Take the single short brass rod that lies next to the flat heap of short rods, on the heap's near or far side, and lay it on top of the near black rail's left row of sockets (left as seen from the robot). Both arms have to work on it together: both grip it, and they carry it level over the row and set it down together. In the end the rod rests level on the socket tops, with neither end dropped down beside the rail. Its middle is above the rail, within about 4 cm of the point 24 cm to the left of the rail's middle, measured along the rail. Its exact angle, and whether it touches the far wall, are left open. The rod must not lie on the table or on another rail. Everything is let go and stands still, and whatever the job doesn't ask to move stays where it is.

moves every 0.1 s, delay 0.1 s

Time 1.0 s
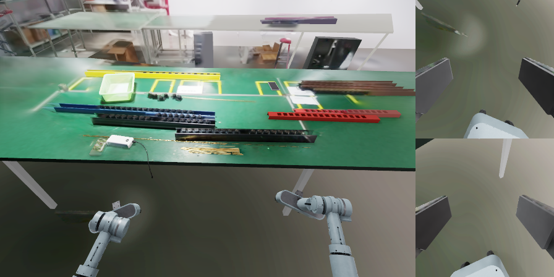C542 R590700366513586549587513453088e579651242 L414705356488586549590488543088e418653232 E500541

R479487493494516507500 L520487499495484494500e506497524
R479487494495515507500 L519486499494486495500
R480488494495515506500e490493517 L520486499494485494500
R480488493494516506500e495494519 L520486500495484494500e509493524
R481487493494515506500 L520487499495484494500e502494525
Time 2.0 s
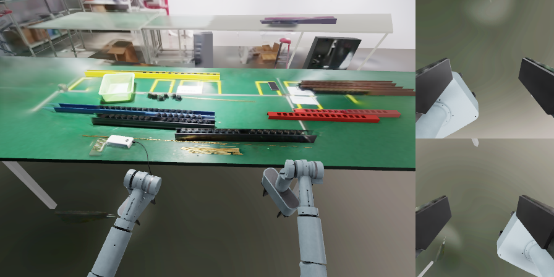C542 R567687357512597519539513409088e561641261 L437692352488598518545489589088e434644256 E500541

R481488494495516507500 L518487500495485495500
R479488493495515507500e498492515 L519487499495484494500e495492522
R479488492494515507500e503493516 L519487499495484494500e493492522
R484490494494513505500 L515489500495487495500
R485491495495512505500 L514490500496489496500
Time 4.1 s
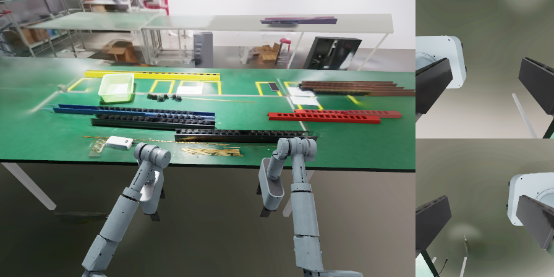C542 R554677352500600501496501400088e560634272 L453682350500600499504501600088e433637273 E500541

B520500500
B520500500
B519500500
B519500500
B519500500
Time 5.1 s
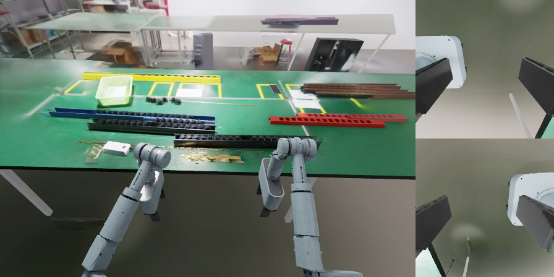C542 R554677352500600501496501400088e560634272 L453682350500600499504501600088e433637273 E500541

B520501500
B520501500
B519501500
B519500500
B519500500
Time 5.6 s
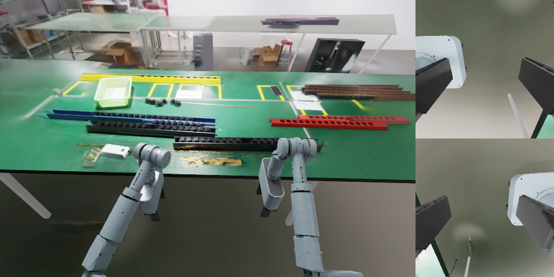C542 R554677352500600501496501400088e560634272 L453682350500600499504501600088e433637273 E500541

B519500500
B520500500
B520500500
B520500500
B519500500
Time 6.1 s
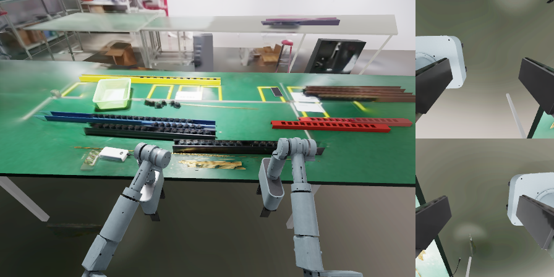C542 R554677352500600501496501400088e560634272 L453682350500600499504501600088e433637273 E500541

B519500500
B519500500
B519500500
B520500500
B520500500
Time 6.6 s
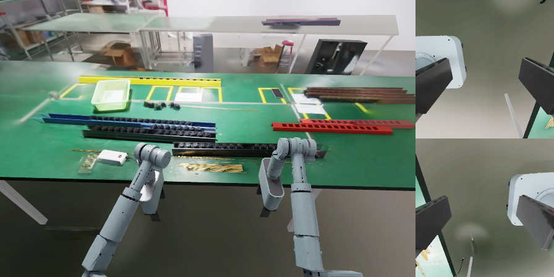C542 R554677352500600501496501400088e560634272 L453682350500600499504501600088e433637273 E500541

B520500500
B519500500
B519501500
B519501500
B519501500
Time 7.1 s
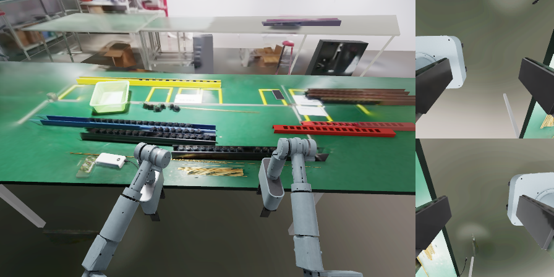C542 R554677352500600501496501400088e560634272 L453682350500600499504501600088e433637273 E500541

B520500500
B520500500
B520500500
B519500500
B519500500
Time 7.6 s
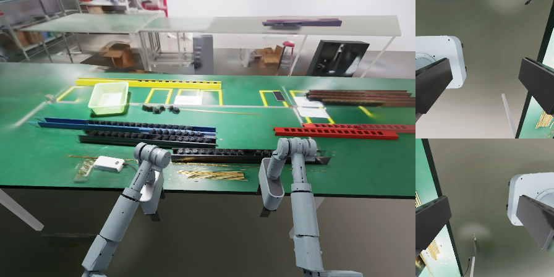C542 R554677352500600501496501400088e560634272 L453682350500600499504501600088e433637273 E500541

B519500500
B519500500
B520500500
B520500500
B520500500
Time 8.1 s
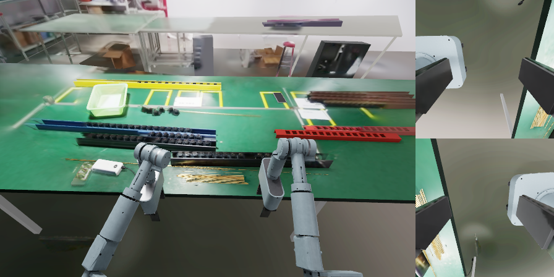C542 R554677352500600501496501400088e560634272 L453682350500600499504501600088e433637273 E500541

B520500500
B519500500
B519501500
B519501500
B519501500
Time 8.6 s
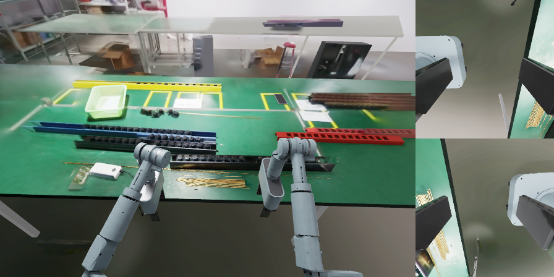C542 R554677352500600501496501400088e560634272 L453682350500600499504501600088e433637273 E500541

B519500500
B520500500
B520500500
B520500500
B520500499
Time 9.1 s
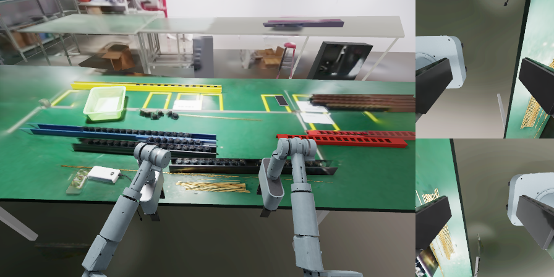C542 R554677352500600501496501400088e560634272 L453682350500600499504501600088e433637273 E500541

B519500499
B519500500
B519500500
B519500500
B519500500
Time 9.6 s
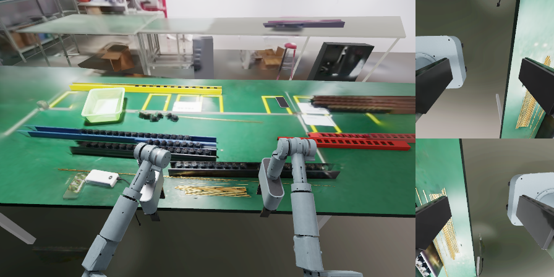C542 R554677352500600501496501400088e560634272 L453682350500600499504501600088e433637273 E500541

B520500500
B520501500
B520501500
B519501500
B519500500
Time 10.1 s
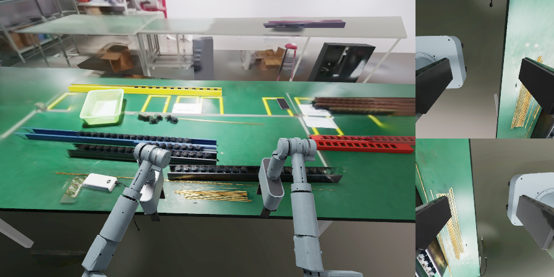C542 R554677352500600501496501400088e560634272 L453682350500600499504501600088e433637273 E500541

B519500500
B519500500
B520500500
B520500500
B520500500
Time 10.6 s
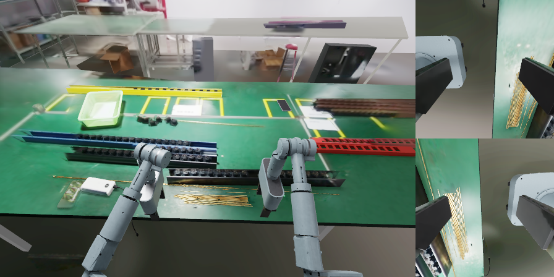C542 R554677352500600501496501400088e560634272 L453682350500600499504501600088e433637273 E500541

B519500500
B519500500
B519500500
B519500500
B520500500
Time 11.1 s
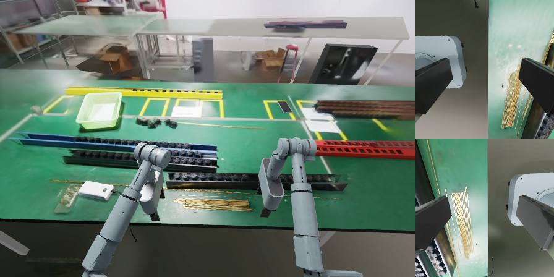C542 R554677352500600501496501400088e560634272 L453682350500600499504501600088e433637273 E500541

B520500500
B520500500
B520500500
B519501500
B519501500
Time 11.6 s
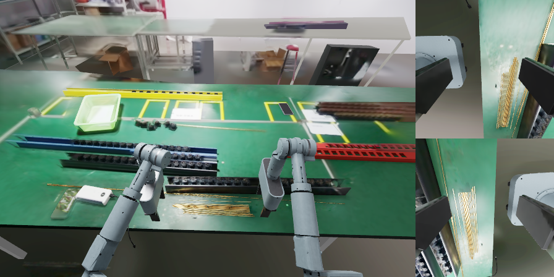C542 R554677352500600501496501400088e560634272 L453682350500600499504501600088e433637273 E500541

B519501500
B519500500
B520500500
B520500500
B520500500
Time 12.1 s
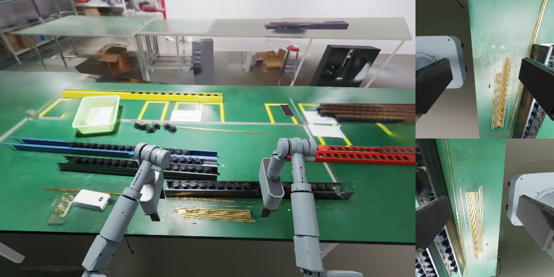C542 R554677352500600501496501400088e560634272 L453682350500600499504501600088e433637273 E500541

B519500500
B519500500
B519500500
B519500500
B520500500
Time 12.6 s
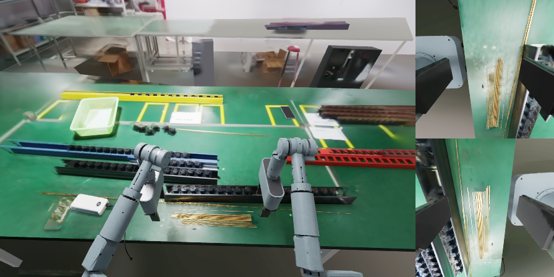C542 R554677352500600501496501400088e560634272 L453682350500600499504501600088e433637273 E500541

B520500500
B520500500
B520500500
B519501500
B519501500
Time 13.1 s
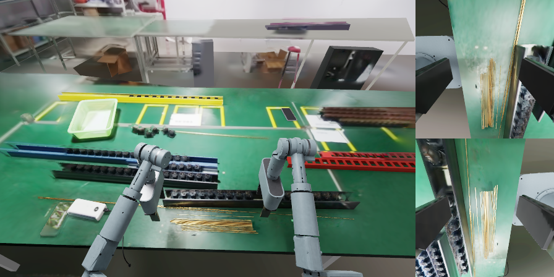C542 R554677352500600501496501400088e560634272 L453682350500600499504501600088e433637273 E500541

B519501500
B519500500
B520500500
B520500500
B520500500
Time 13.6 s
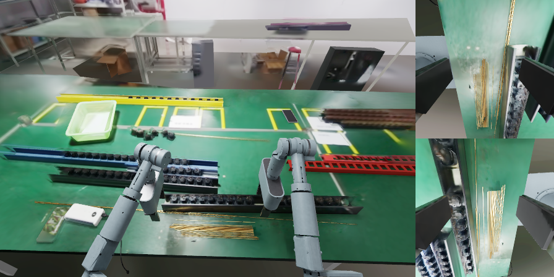C542 R554677352500600501496501400088e560634272 L453682350500600499504501600088e433637273 E500541

B519500500
B519500500
B519500500
B519500500
B515500500
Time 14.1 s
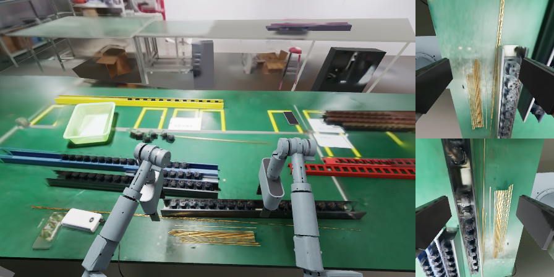C542 R554677352500600501496501400088e560634272 L453682350500600499504501600088e433637273 E500541

B510500500
B505500500
hold
hold
hold
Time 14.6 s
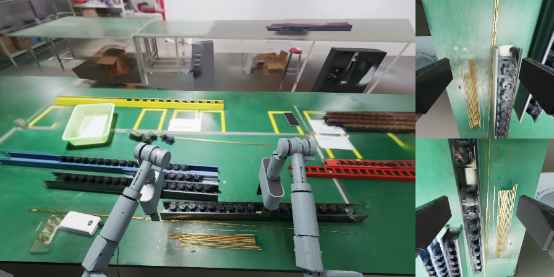C542 R554677352500600501496501400088e560635272 L453682350500600499504501600088e433637273 E500541

R497504498500500500460 L505504499500500500460
R495509495500500500460 L509508498500500500460
R494511493500500500460 L510510497500500500460e487505500
R494511493500500500460e513508496 L510510497500500500460e481506503
R494511494500500500469e517509497 L507510497500501501469
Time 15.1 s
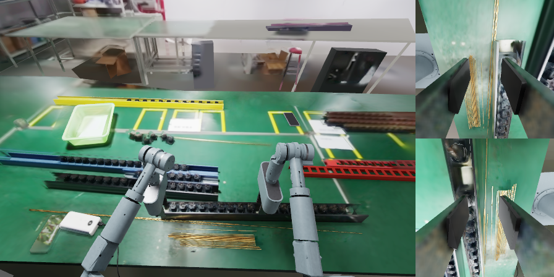C542 R551681350500600501496501400030e560636270 L456685350501600500504500600031e431637273 E500541

R498509496500500499488 L507507498500501501487
R497509495 L508507498e486502504
R495510495 L509509498e481503506
R494511495e510505497 L507510499
R494512495e513506498 L508510498
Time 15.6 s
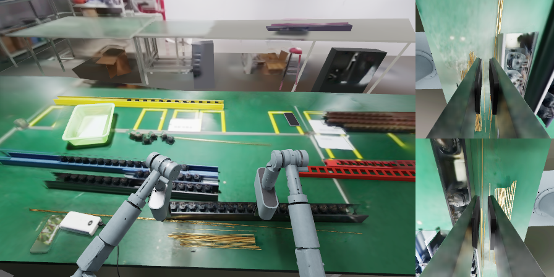C542 R549686347500600501496501400009e564639267 L460690349500600499504501600009e425639274 E500541

R498513496 L510510498e487501504
R497509496 L508508498e482500508
R495509496 L504508500
R495511497e508503499 L508509499
R495512497e510504499 L509510498e490499505
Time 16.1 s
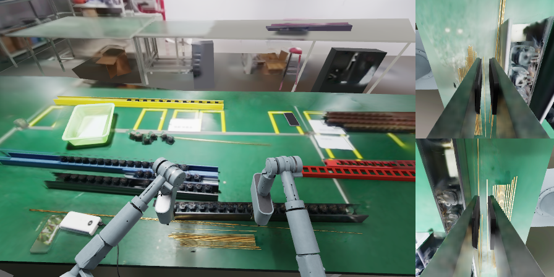C542 R546692345500600501496501400009e567641265 L465695348499600499504501600009e421639276 E500541

R497513497 L510510498e486498508
R495513497 L506510500
R496510497 L506508499
R496510498 L507508499
R495512499e508502501 L509510499500501500500e491497507
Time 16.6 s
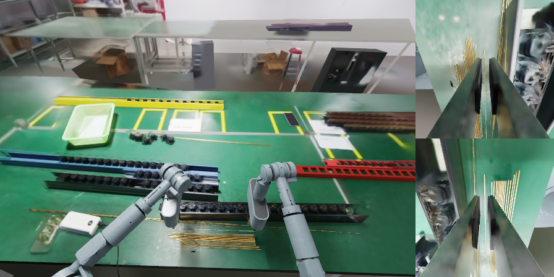C542 R544698344501600501496501400009e569642263 L469700347499600499505501600009e419638278 E500541

R495512499e510502502 L509511499e488496510
R497512499 L506510501
R497511499 L507509500
R496510499 L506509499
R497509499 L506508499e493497507
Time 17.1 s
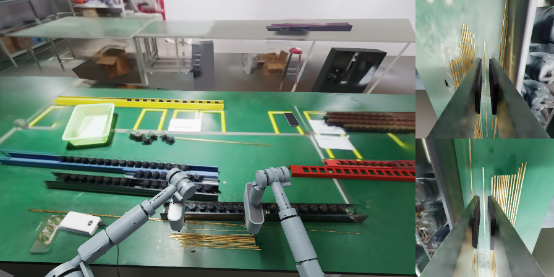C542 R541704344500600501496501400009e570643263 L474705347499600499505501600009e418637281 E500541

R498509500e506501503 L505508499e490496508
R498508500e508501503 L501507501
R500507500 L503506501
R500506500 L503506500
R499506500 L503505500e494497506
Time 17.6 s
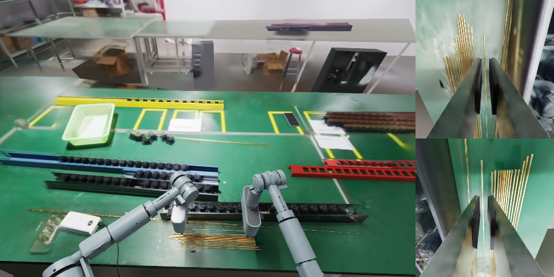C542 R540708344500600501496501400009e572644263 L476709347499600499505501600009e417635283 E500541

R498506500 L503505500e492496508
R499505500 L502504500
R499504500e506500503 L502504500
R499503500e507500504 L502503500
R500503500 L501503500
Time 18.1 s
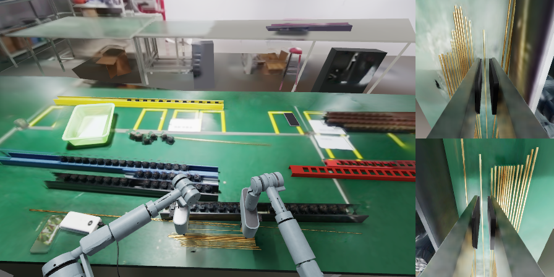C542 R539711343500600500496500400009e573644263 L477712346499600499505501600009e416634285 E500541

R500503500 L502503500e495498504
R499503500 L502502500e495498504
R499503500 L500502501
R500502500
R500502500 L501502500
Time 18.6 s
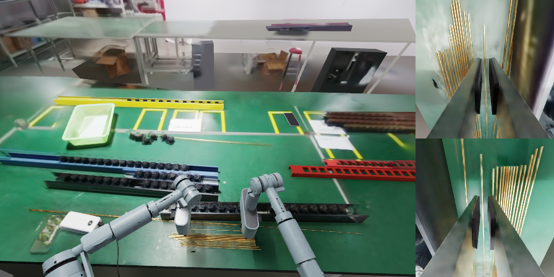C542 R539712344500600501496501400009e573644264 L478713346499600499505501600009e416633286 E500541

R500503500e506500503 L501502500
R500503500e507500503 L500502500
R502503500 L500503500
R501503500 L500503500
R500502500 L500503500
